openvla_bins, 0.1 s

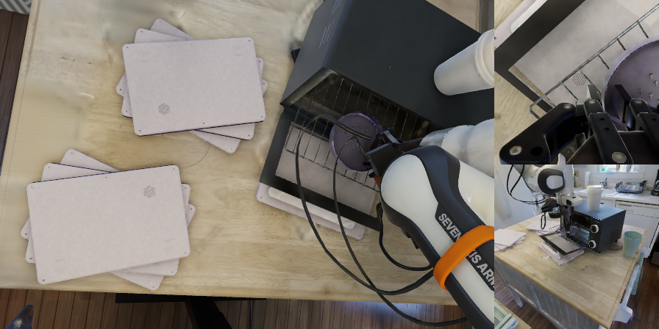R 245 6 716, -26 8 96, -46 -89 -5, 22. Camera 735, 26 -8 -96

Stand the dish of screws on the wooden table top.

128 128 128 128 128 128 0
